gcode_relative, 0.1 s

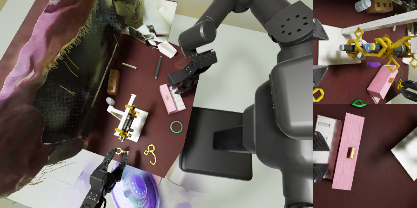R 302 -167 110, 27 16 -95, 63 -78 5, 22. L 497 177 142, -13 -78 -61, -99 17 -1, 43. Camera 348 126 859, 4 -25 -97, -99 -17 0

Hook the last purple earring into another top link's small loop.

T1 G91 G1 X-2.5 Y-9.6 Z-6.0 A-0.9 B2.4 C-2.6 S22.3
T2 G91 G1 X0.0 Y0.0 Z0.0 A0.0 B0.0 C0.0 S44.2
